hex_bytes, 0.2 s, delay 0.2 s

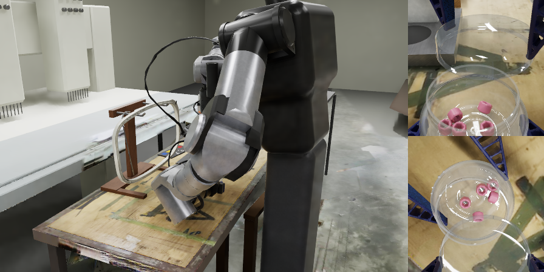R 40 419 1074, -1 100 -1, -53 0 85, 65. L 21 480 1048, 35 21 91, 93 0 -36, 72. Camera 497, 0 30 95, 100 0 0

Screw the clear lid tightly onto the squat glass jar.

8437E98097F37EC826C49800800800800800800B1F
